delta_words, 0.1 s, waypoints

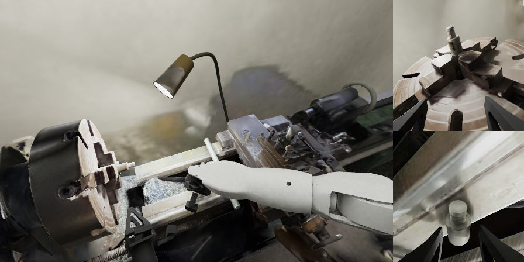R 17 753 388, 6 96 28, -94 -3 33, 39. L -189 583 210, -48 -9 88, -27 96 -5, 61. Base. Camera 778, 0 73 69, 100 0 0

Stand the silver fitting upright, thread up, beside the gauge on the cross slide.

R right 7 down 2 away 3 tipaway 12 cw 1 tipright 5 open 1 L right 0 tipaway 0 open 1
